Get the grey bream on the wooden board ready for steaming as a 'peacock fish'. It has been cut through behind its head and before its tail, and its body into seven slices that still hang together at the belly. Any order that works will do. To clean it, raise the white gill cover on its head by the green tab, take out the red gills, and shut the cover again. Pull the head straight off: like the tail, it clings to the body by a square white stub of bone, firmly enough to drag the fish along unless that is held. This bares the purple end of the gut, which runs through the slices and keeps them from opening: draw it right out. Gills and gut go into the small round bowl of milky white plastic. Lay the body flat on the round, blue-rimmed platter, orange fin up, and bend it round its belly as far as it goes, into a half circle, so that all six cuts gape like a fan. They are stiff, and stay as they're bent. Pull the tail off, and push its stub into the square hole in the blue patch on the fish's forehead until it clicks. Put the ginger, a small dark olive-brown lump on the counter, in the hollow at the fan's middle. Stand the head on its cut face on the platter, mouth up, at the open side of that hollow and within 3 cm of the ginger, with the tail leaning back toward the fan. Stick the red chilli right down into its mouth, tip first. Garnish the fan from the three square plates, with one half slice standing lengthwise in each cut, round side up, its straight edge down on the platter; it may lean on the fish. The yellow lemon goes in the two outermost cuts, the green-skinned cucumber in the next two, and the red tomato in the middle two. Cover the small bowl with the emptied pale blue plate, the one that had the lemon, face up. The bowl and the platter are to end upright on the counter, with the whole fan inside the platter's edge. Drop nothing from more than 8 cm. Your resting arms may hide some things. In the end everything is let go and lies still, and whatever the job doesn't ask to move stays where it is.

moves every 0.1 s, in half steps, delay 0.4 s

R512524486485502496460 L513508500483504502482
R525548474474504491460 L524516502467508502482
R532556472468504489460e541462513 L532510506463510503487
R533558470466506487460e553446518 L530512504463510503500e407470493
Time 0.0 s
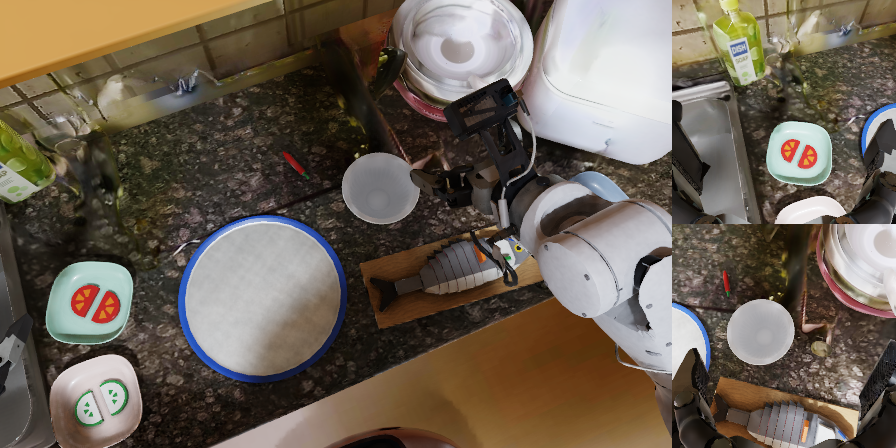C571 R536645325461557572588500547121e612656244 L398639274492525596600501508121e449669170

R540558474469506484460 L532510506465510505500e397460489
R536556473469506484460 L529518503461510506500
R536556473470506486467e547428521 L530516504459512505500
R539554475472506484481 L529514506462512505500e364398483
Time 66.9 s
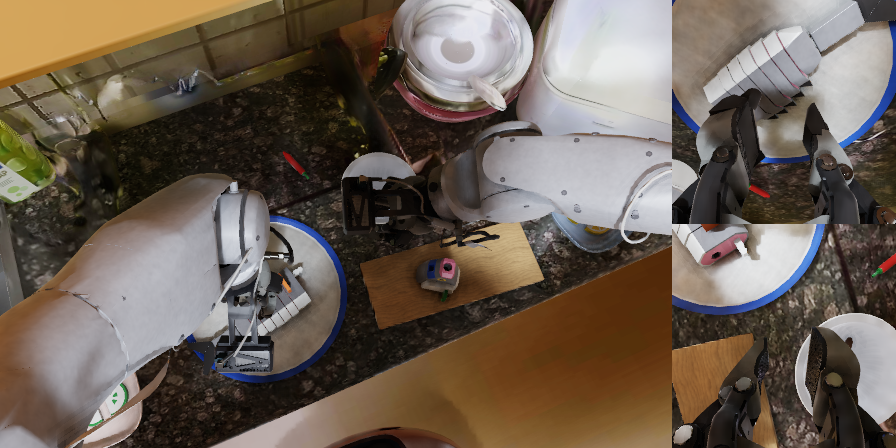C571 R508679311436577502493492599030e608590277 L468683283500599489400500503030e449566235

R462514474494472510500 L478510479497536503500
R477510486496486507500 L489506488499520502500
R482508487496488505500 L489508488499522502500
R480508486496484507500 L486510486499532502500
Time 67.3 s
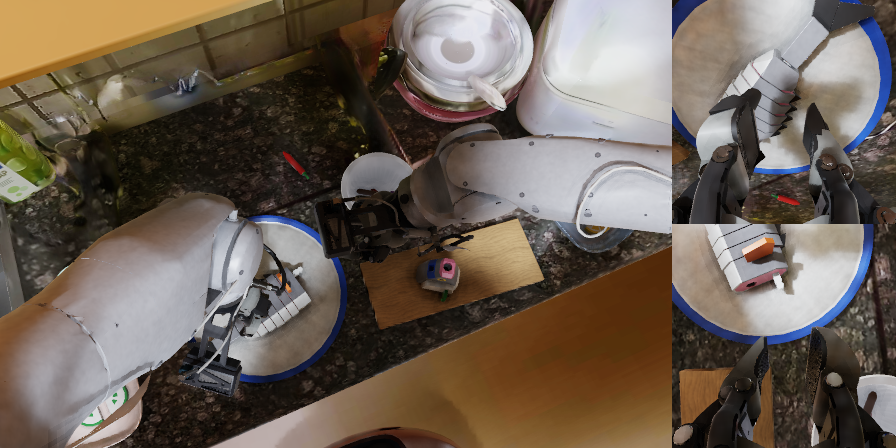C571 R498682303433573485474496597030e601594281 L463684278496599489405499530030e447564234

R484506492498490506500 L489510485499520502500
R489506491496490505500 L492508488497520500500
R486504488496486507500 L490508487497526500500
R488504495498490506500 L491508489499518502500
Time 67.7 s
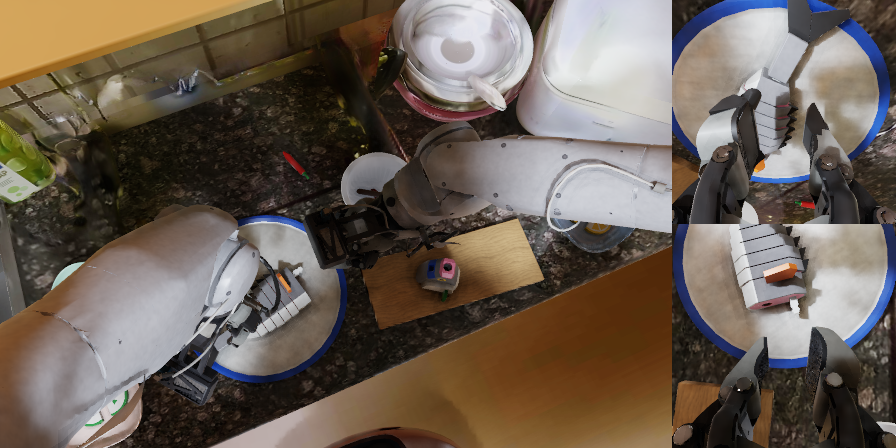C571 R493684299432569474462497592030e595598283 L461685276493599490413498549030e447563233

R490504494496490507500 L492508491497518503500
R490502494497488510500 L494506492496524502500
R491506492496488507500 L493506489497522500500
R491506492496488507500 L493508489497522500500
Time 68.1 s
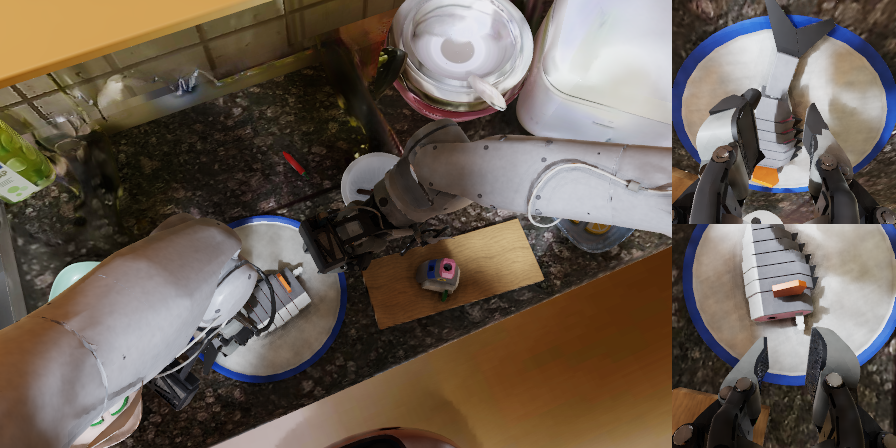C571 R491685297432565467454497589030e591601284 L459687274490599490421499562030e448563233

R490504494497486510500 L492508488496526502500
R490504494495488509500e468504504 L492508491496524502500
R494502498497496503500e476494504 L496506492497512500500
R499504502 L500502497
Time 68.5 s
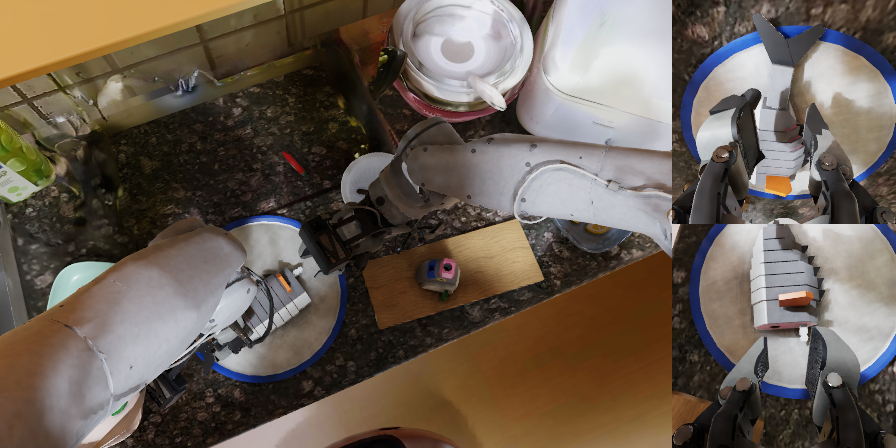C571 R489685296431560459447497585030e588604285 L457688272488599490432499573030e449563233

R499498504 L500502497
hold
hold
hold
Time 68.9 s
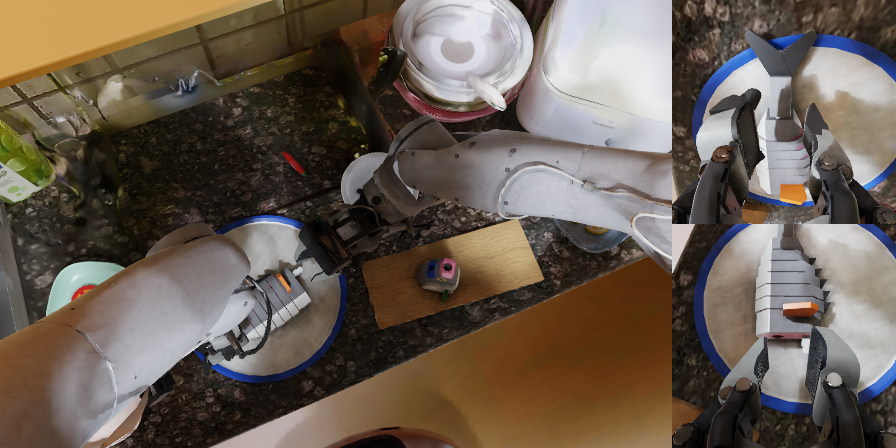C571 R488686294431556454442496581030e584606285 L456688271486598490441500581030e449563233

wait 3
R494514495500500500540 L501512496500504500512
R486528488500500500540 L498522493500506500512
R490524487499500502540 L498518493500504500508
R492520488499500502529 L498514496
R489520491500500500517e477500502 L500514497
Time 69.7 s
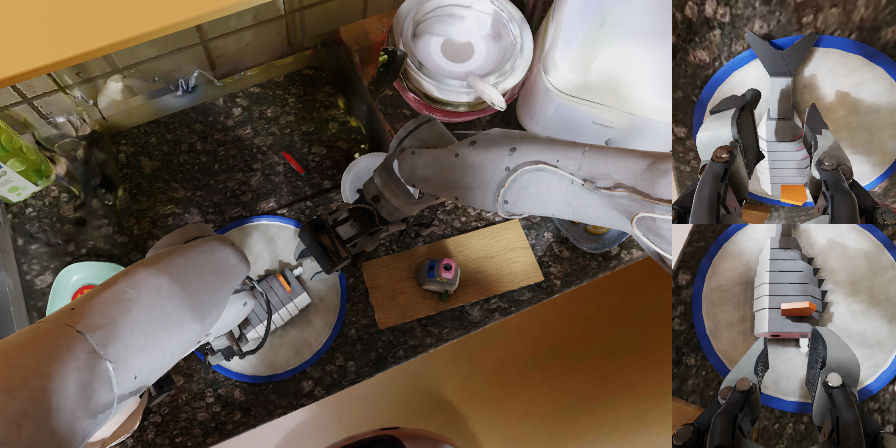C571 R487686295431557454442496581036e584606285 L456689271486598490442500582032e449563233

R492516491498498499507e475494502 L498512496
R494514492 L498512499
R491512495 L497514500
R492510494 L498512499
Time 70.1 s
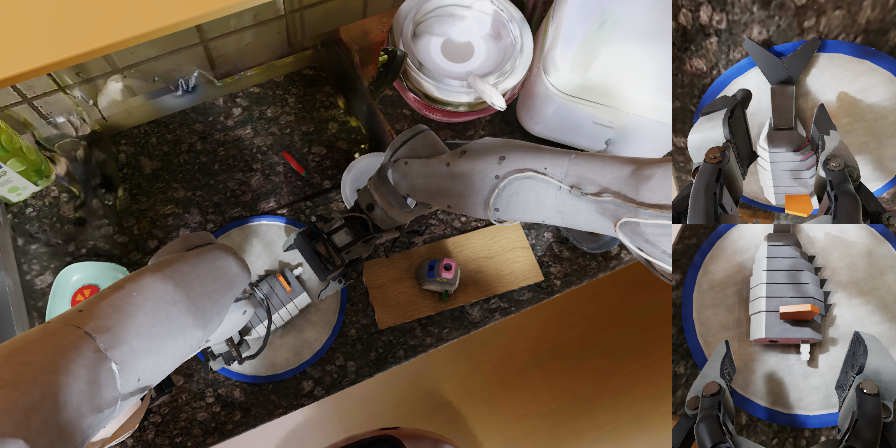C571 R486690294431556455442495582083e582608285 L456692271486599490444500583041e449564234

R495510493 L498510499
R494510495 L499510502
R495510493e484496500 L497512500
R495512493e483494502 L499506502
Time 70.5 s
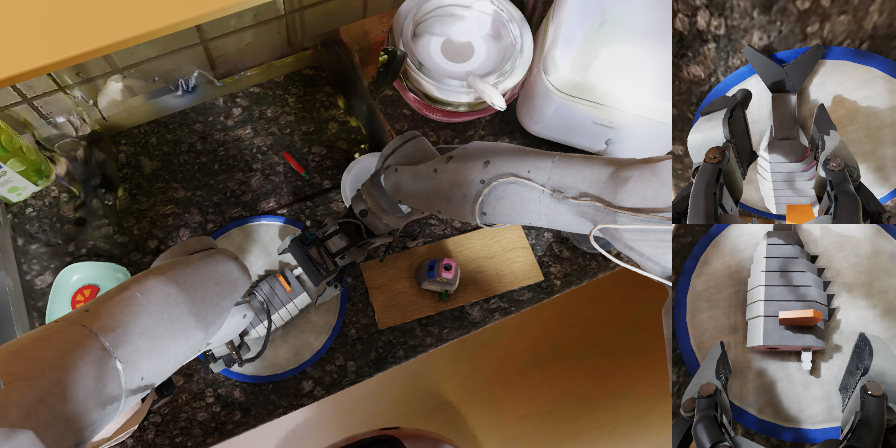C571 R484693292432556454442496581089e578608286 L455694270486599490444500583041e449566235

R494512495
R493508496
R495506496
R500504497
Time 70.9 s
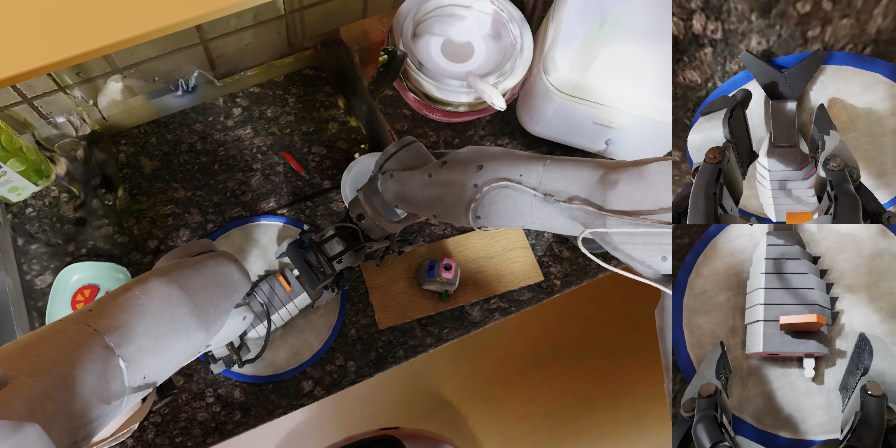C571 R483695291431556454442496581089e576608286 L455696270486599490444500583041e449567235

hold
hold
hold
R500500497500502500460 L500500500500500500460
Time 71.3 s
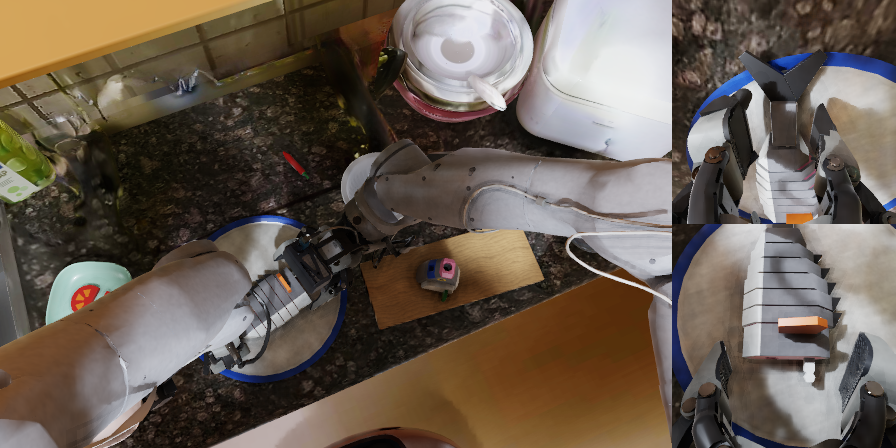C571 R482696291432557454442496581089e574608286 L455696270486599490444500583041e449567236

R500500497500500500460 L500500500500500500460
R501500498500500500460 L500500500500500500472
R500500500500500500460 L500500500500500500484
R501500498500500500460 L500500500500500500484
R501500498500500500460 L500500500500500500484
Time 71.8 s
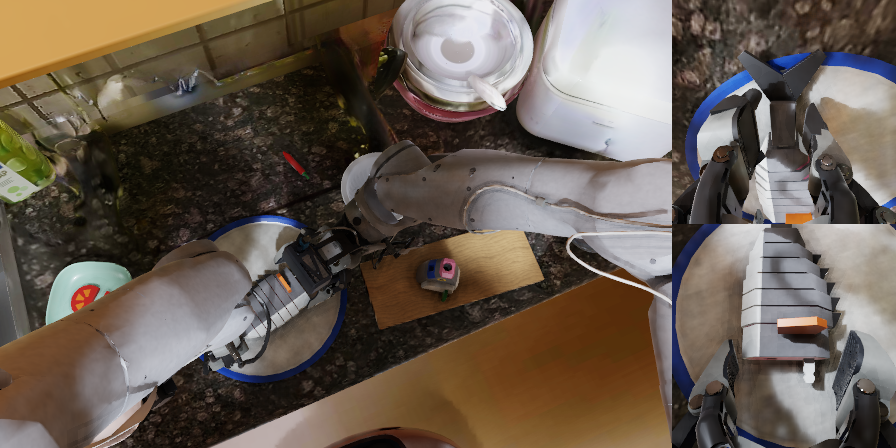C571 R482696291431556454442496581073e574608286 L455696270486599490444500583023e449567236

hold
hold
hold
hold
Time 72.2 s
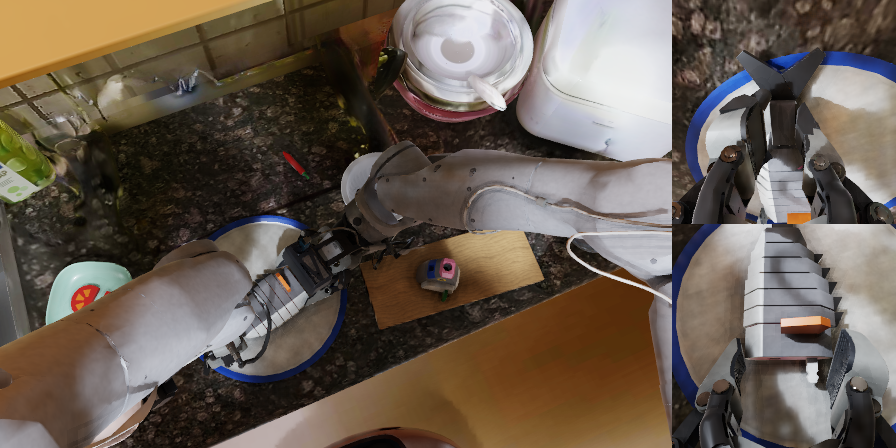C571 R482696291431556454442495581068e575608286 L455696270486599490444500583017e449567236

R499498502 L501500496500492500490
R497496503500502500490 L501498490500482500490
R496494505 L501496483500472500490
R494494508500504500490 L502494478499468502490
R494494510499506502490 L505496481499466502490
R494496510502506501490 L508498481500466500490
R491496511e492490501 L508498481500466497490
R492496509500504500490e489490501 L511498481498466499490
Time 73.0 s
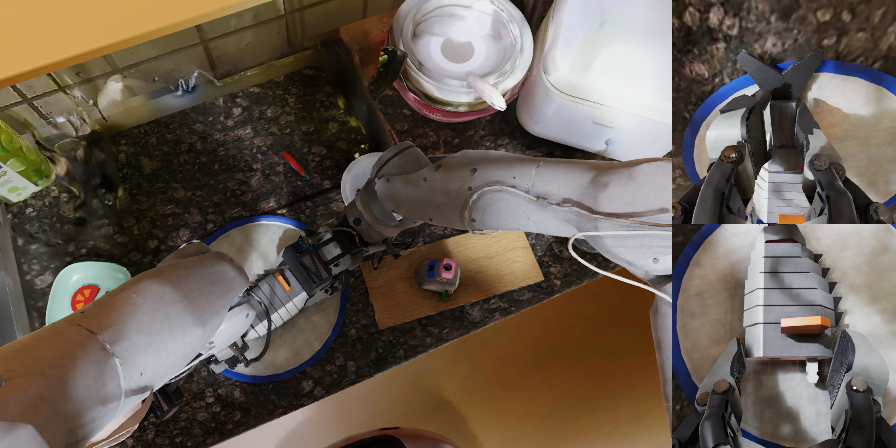C571 R482696291431557455443496582068e575608286 L455696268487598488432500573017e448567235

R491496511500506500490 L511498483500466500490
R493498512502506501490 L515500482498468499490
R492498509 L516500484498466499490
R492498509500504500490 L517500486500466500490
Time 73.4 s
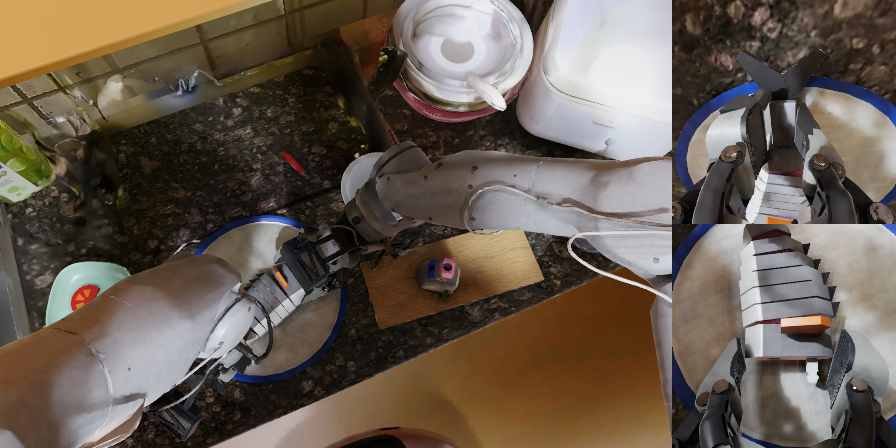C571 R481696292429556457446496584068e575607286 L457696264490598485416500554017e446567235

R494498510500506500490 L517500486501466498490
R492498509502506501490 L520500485500466497490e473508495
R494498508502506501490 L519500490498466499490e474510497
R495498509 L523500491500466497490
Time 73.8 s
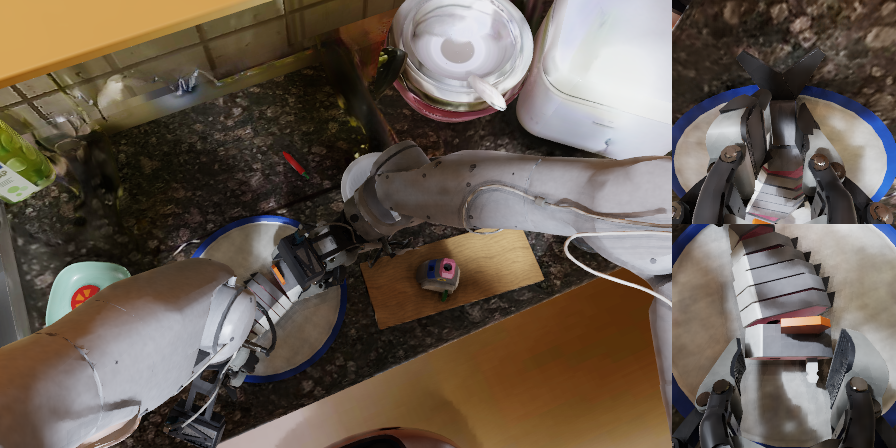C571 R480696294428556459448496586068e574607286 L459696261494598484405499531017e443567234

R494498510500504500490 L524500494500466497490
R493498512499506502490 L524500494500466497490
R492498509499506502490 L525500495500466500490
R491498508502506501490e493494499 L524500496500466500490
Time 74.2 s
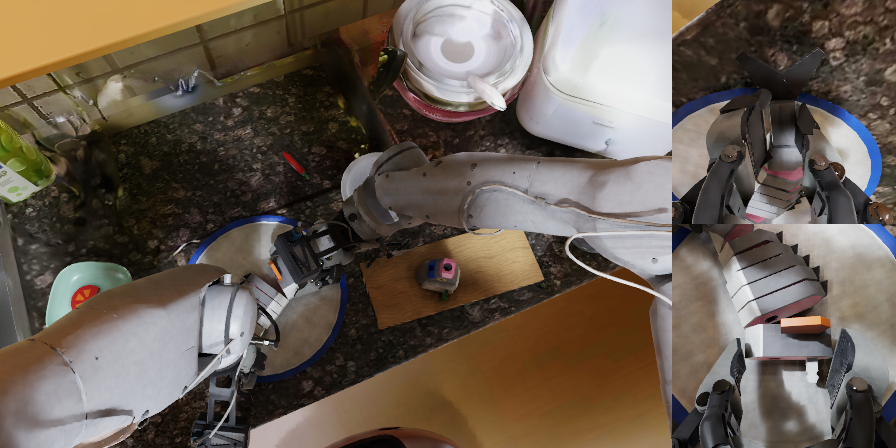C571 R479696295427556462451496587068e574607286 L462696259497598483400499510017e440568233

R492496509502506501490e493494499 L527500499500468497490
R492496506 L526500501500466497490
R492498506500504500490 L526500503501466498490
R491496508 L526500503501466498490
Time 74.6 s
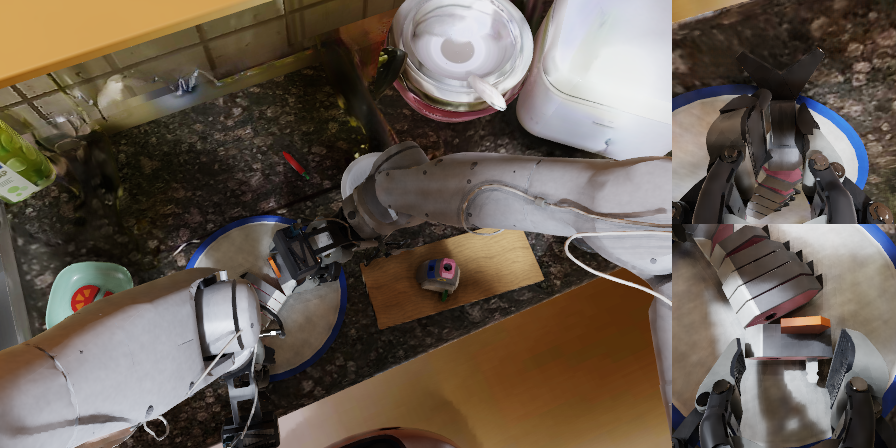C571 R478696297425556465455496589068e574607286 L467696258502598483402499481017e437570233

R492496506499504502490 L527500505500466497490
R491496508499506502490 L525500508500466497490
R488496508500506503490 L525500511501466498490
R489496507500504503490 L524498512501466498490
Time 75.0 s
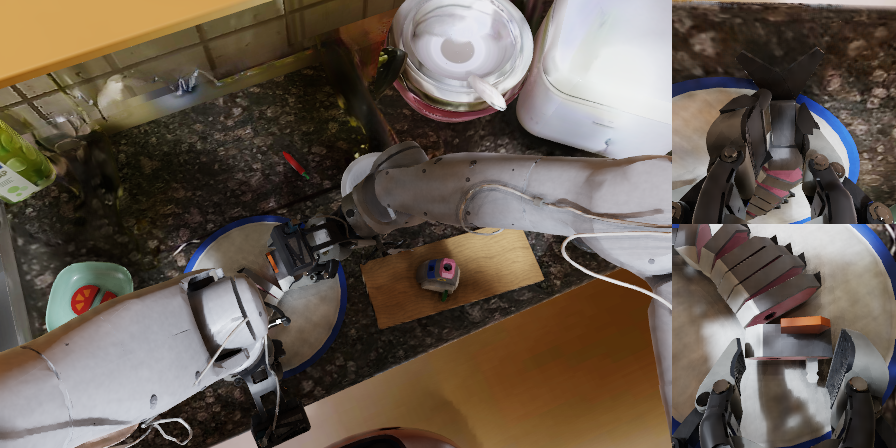C571 R477696298425557467457496590068e573606286 L471696258506599484408499460017e434571233

R491496505499504502490 L524498512501466498490
R491496505499506502490 L521500515500466500490e516496506
R489496507 L521500518500466500490e522494508
R491496505500504503490 L517500520502468501490
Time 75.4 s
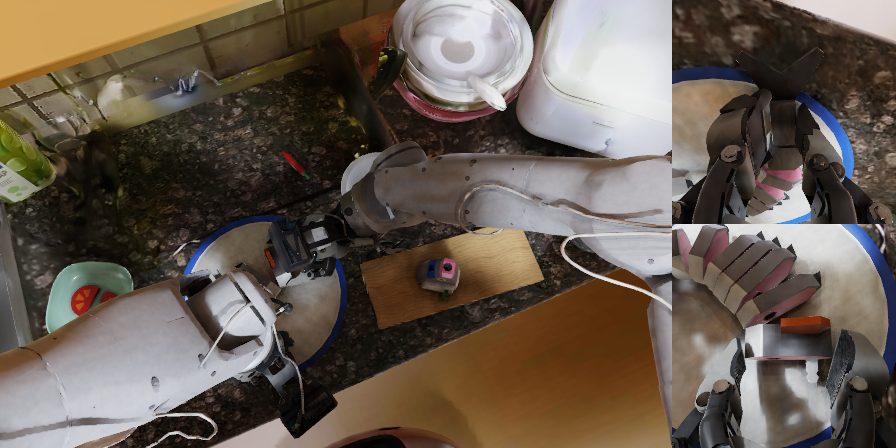C571 R476696300423557470460496592068e573606286 L476696260511598486423500436017e432574233

R489494507499506502490 L515498523503468500490
R491496505497506500490 L518498523503466500490
R491496505 L519498524503466500490
R489494507499504502490 L518500525503466500490
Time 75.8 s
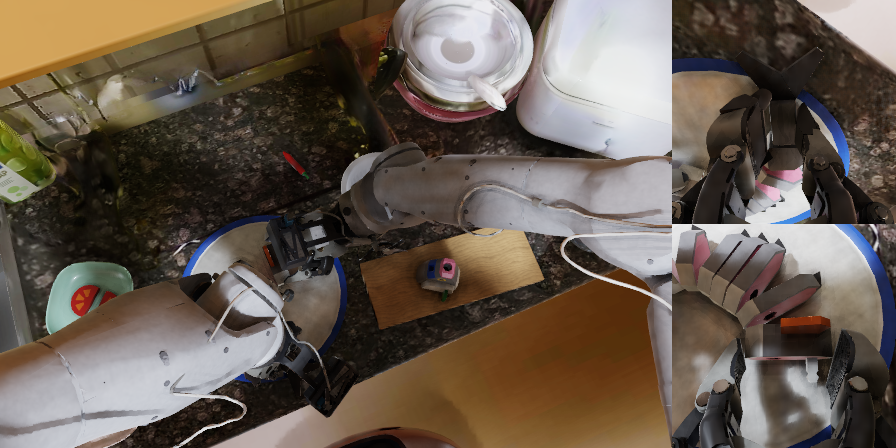C571 R475696301423557472463496593068e573607286 L481696262514598489442499419017e434574234

R489494507499506502490 L515500526503466500490
R489494504499506502490 L515500526502466501490
R489496504497504503490 L514500527500466500490
R491494505496504502490 L513500529501466498490e497514503
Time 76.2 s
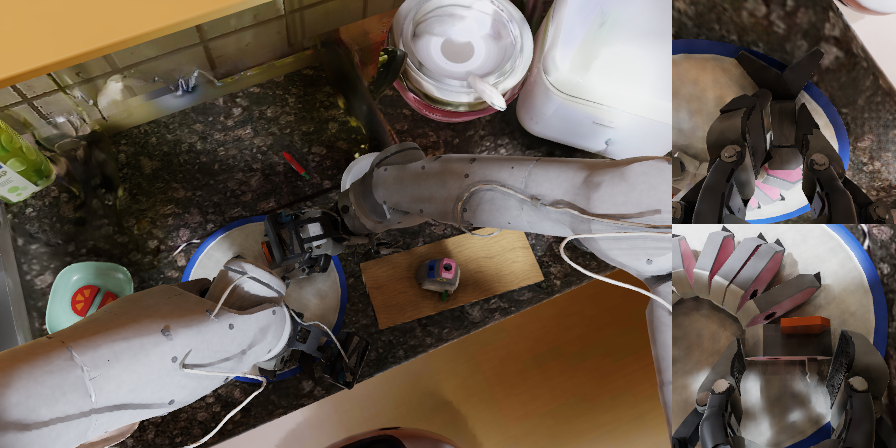C571 R474696303422557474466496594068e573607286 L484696266516598494464500407017e436574235

R489494507496504502490 L511502530503466500490e495516503
R489496504499504502490 L509502526502468501490
R492496501 L504502517502480501490
R492496501499502502490 L501502514500484500490
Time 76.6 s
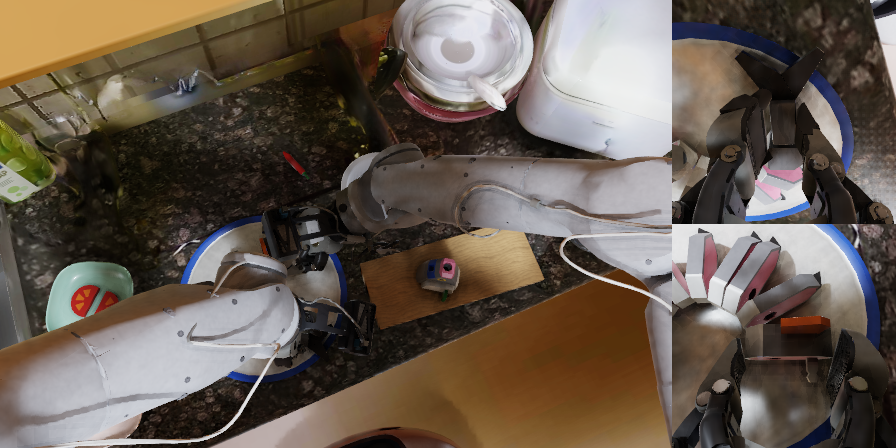C571 R473696304421557477470497595068e573607286 L487696271517598498488500401017e438575236

R493498502 L503502515500482500490
R493498502497502500490 L502502517502482501490
R494498501 L501502514502484501490
R494496501499502502490 L500504513502486501490
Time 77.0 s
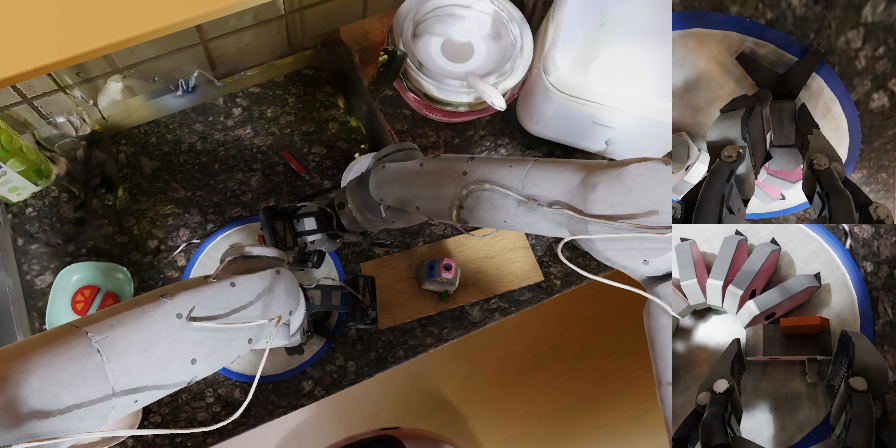C571 R473696305421557478472498596067e572607286 L489696276517599502507501400017e438577236

R493498502 L500504513500486500490
R493498502499504502490 L500502513500486500490e493514502
R494498501 L499502507502492501490
R497498497
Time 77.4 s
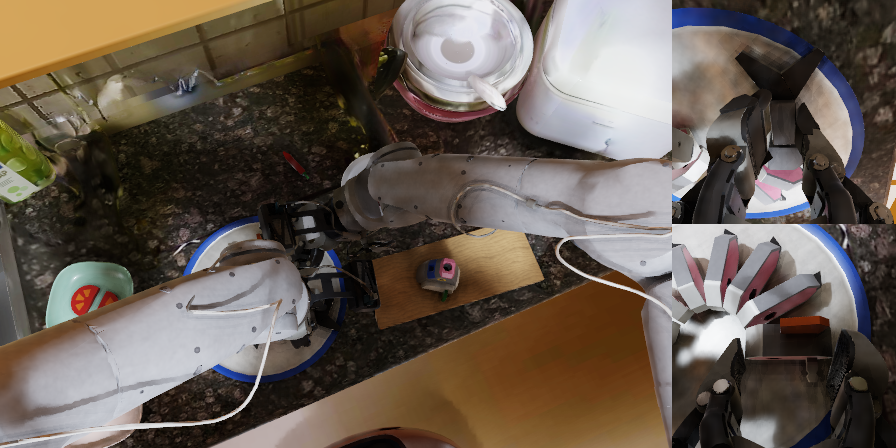C571 R472696306420557479473498596067e572608286 L490696279517598505519501402017e438578237

hold
hold
hold
hold
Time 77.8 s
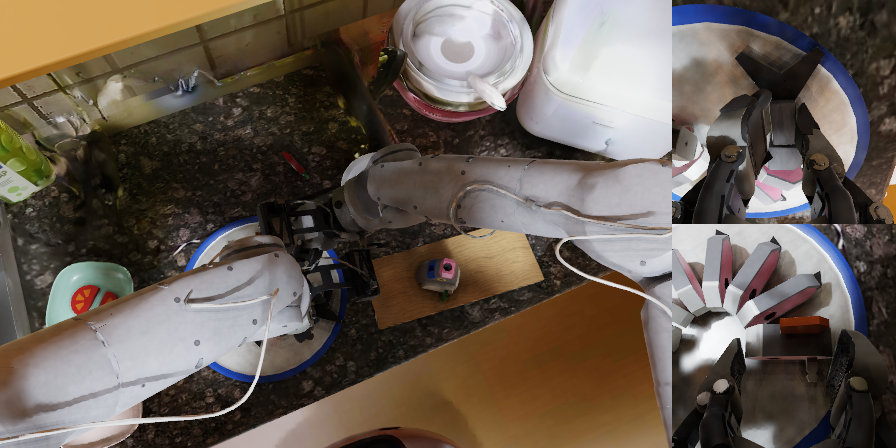C571 R472696306420556480475498597067e572608286 L490696281516598506525502403017e438579237

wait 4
L504500501500502500490
L510498501500506500490
L516498503500506500490
L520498504498506499490
L522496505
L500500500500500500490
L500500500
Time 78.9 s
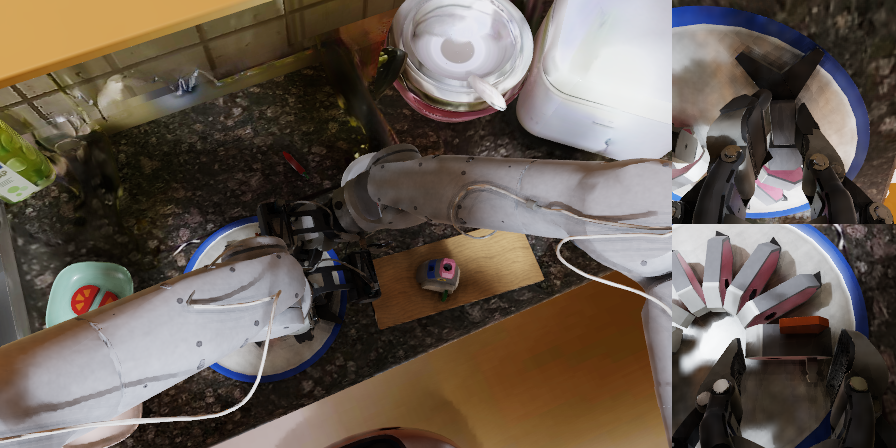C571 R471696306420556480475499597067e572608286 L490696281515599506524502403017e438580237

hold
hold
hold
L506496502
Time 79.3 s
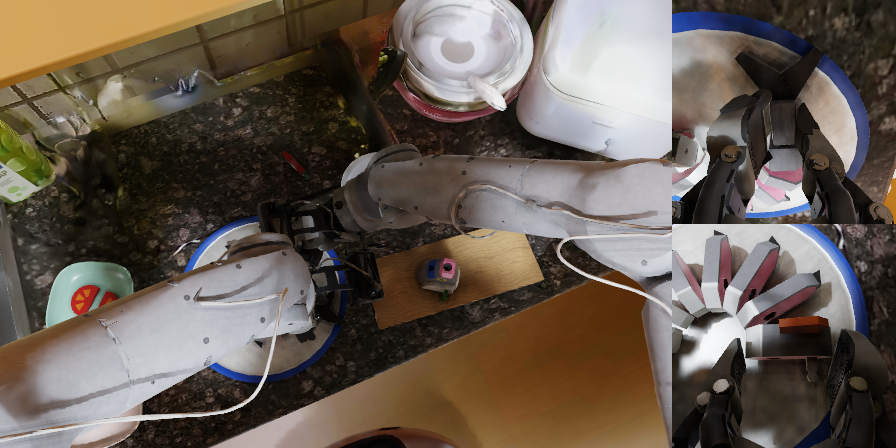C571 R472696306420556480475499597067e572608286 L490696281515599505522501403017e439580238

L510494503501500496490
L512492505
L517492504501504496490
L522494505501506498490
R502500504 L512496505
R503502505 L510496503500508500490
R503502505 L512496505500510500490
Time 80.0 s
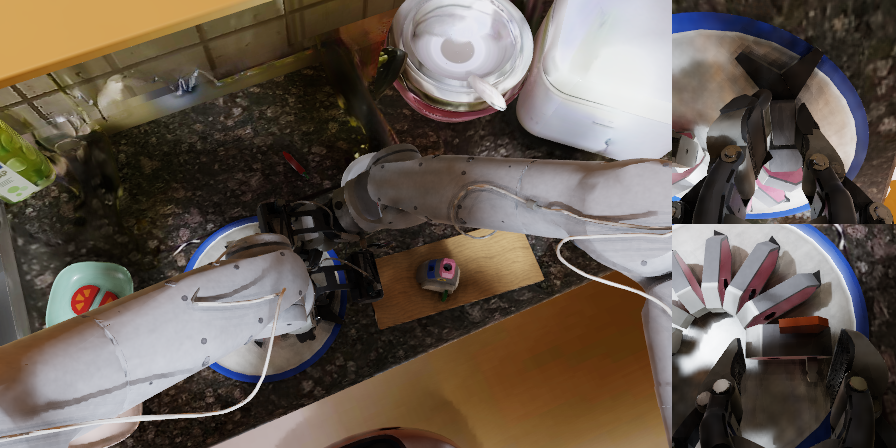C571 R471696305420556480475499597067e572608286 L491696281516599505522501402016e439580238

R503502505 L513498506503508500490
R505502504 L512498505501508498490
R503502503 L513498503500508500490
R503502503 L512496505
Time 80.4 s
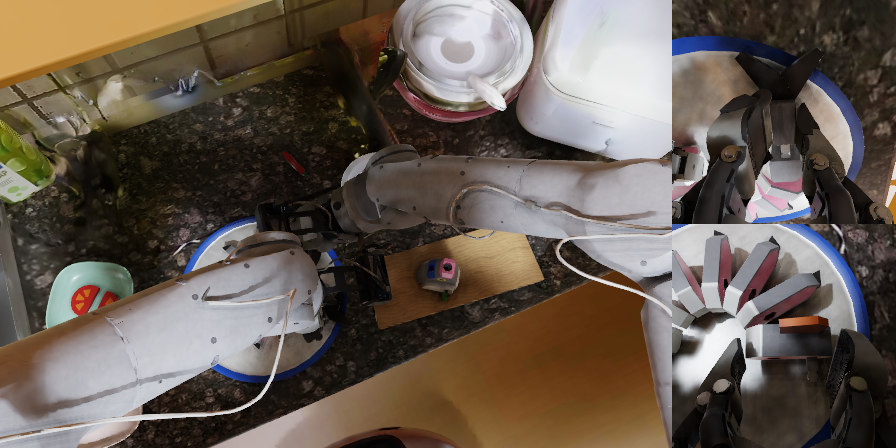C571 R471695305420556480475499597067e572608286 L494696281516599504518501402016e441580238

R503502503 L507496504
R503502503 L500498503
R503502503 L499498504
R503502503 L499498504
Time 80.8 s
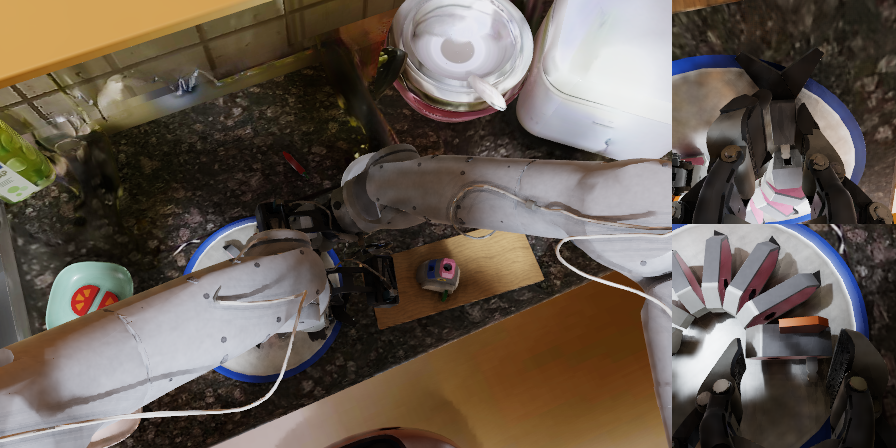C571 R471695305420556480475499597067e572608286 L496696281517599503513501401016e442581239

R503502503 L499498504
L500498503
L500496503
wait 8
R500500500500500500514 L504474493
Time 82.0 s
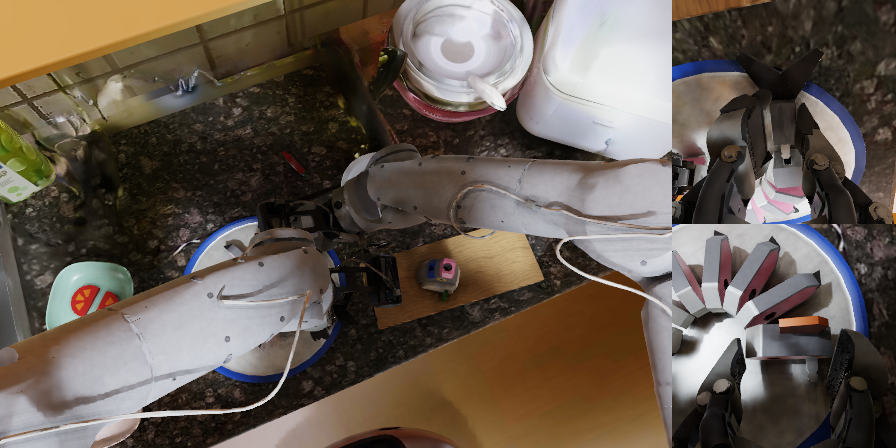C571 R471696306420556480475499597067e572608286 L497696281517599503512501401016e443581239

R500498500500500500513 L507446482
R504496501500500500512 L500442484
R507492501 L489452488
R519480503 L469464487
R530468504 L458468485e452482473
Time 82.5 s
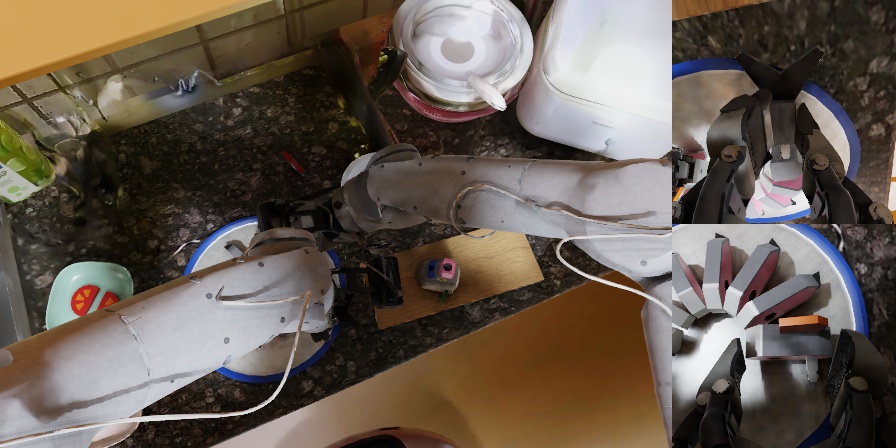C571 R471696306420556480475499597068e572608286 L497694280516599503512501401016e443579239

R541462511 L443470487e442486467
R545460512 L440470484
R552464512 L439470488
R554468514 L439470488
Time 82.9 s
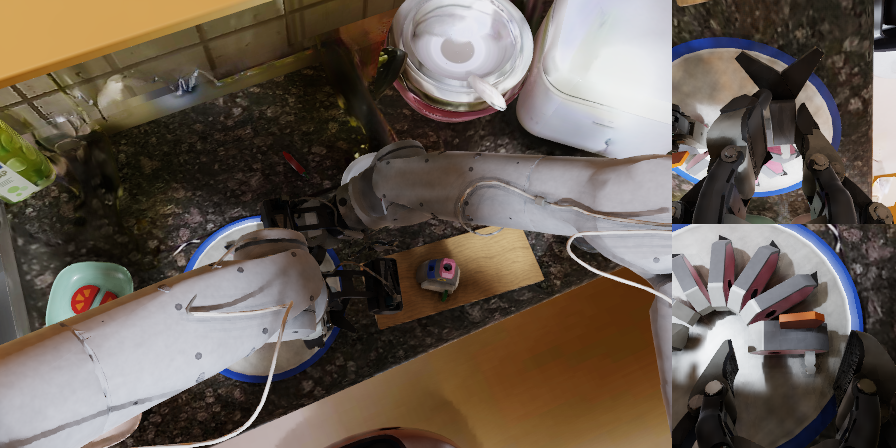C571 R473694306419556480475499597079e574606286 L495684277517599503512501401016e439571235

R555472512 L452472502503494497490
R555472512e555490491 L464476512504488495490
R557476506e560492487 L475480521506476492490
R557476503498502499500 L483482527510466488490e461510475
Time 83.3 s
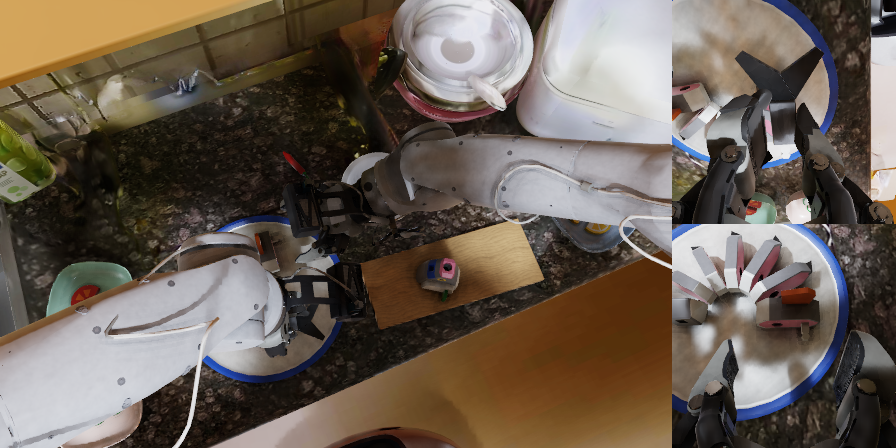C571 R483685309420556480475499597079e583600285 L482677274517599503512501401016e428568227

R559480495498506496500 L489482535512464486490e461516478
R560484490501510493500 L498484537510464485490
R559488482499512492500 L501484540509464486490
R558488478499510492500 L499486538509464486490
